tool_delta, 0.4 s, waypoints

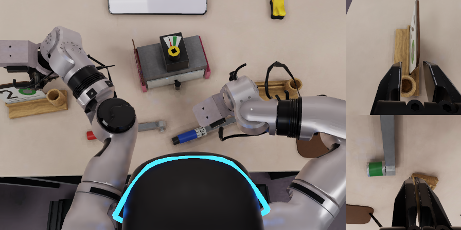R 149 608 216, 14 97 20, -41 -13 91, 0. L -320 558 255, -69 71 -14, -18 2 98, 24. Camera 671, 0 95 30, 100 0 0

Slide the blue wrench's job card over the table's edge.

R410469536504512516500 L500500500500500500501
